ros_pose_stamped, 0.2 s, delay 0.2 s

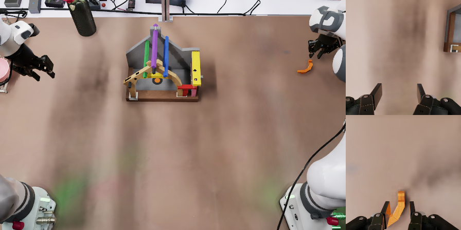R 675 -711 63, 0 0 -100, -7 -100 0, 34. L 423 458 263, 1 -26 -97, 2 -97 26, 59. Camera -188 0 1147, 45 -2 -89, -1 -100 1
right_pose: {position: {x: 0.6749, y: -0.7111, z: 0.0631}, orientation: {x: 0.999, y: -0.037, z: -0.002, w: 0.000}}
right_gripper: {position: 0.0344}
left_pose: {position: {x: 0.4227, y: 0.4576, z: 0.2631}, orientation: {x: 0.992, y: 0.009, z: 0.002, w: 0.129}}
left_gripper: {position: 0.0593}

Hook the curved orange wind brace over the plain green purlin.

right_pose: {position: {x: 0.6731, y: -0.7113, z: 0.0483}, orientation: {x: 0.999, y: -0.037, z: -0.001, w: 0.001}}
right_gripper: {position: 0.0475}
left_pose: {position: {x: 0.4245, y: 0.4585, z: 0.2616}, orientation: {x: 0.992, y: 0.009, z: 0.000, w: 0.125}}
left_gripper: {position: 0.0596}
